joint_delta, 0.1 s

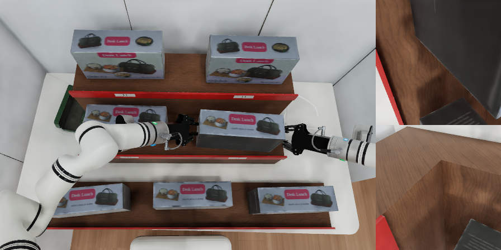R joints 18 75 -89 -54 -67 -78 232, 406 -292 216, 41 69 -60, -85 5 -53, 23. L joints -43 -102 105 88 118 63 -299, 423 -29 222, 32 -66 -68, 88 -7 48, 24. Camera 161 13 955, 35 -3 -94, 0 -100 3

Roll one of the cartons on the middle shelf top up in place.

R497508517498550435483501 L569522462543384500583499
